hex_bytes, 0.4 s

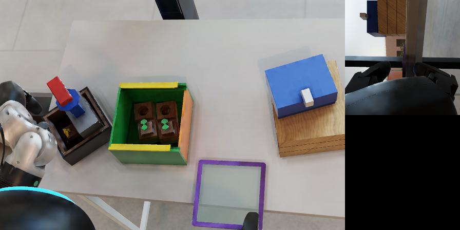R -57 850 196, 18 -3 98, 1 100 3, 36, tips -21 65 130, -23 108 124, -51 43 53. L -417 748 378, 24 96 12, -52 2 85, 26, tips 20 64 126, 15 92 124, 47 33 51. Camera 854, -20 88 42, 97 23 0

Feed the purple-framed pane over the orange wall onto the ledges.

7D77FE8018007FF7FFAB28008008008008008008008008008068057FA7F38087FCAD7800800800800800800800800800
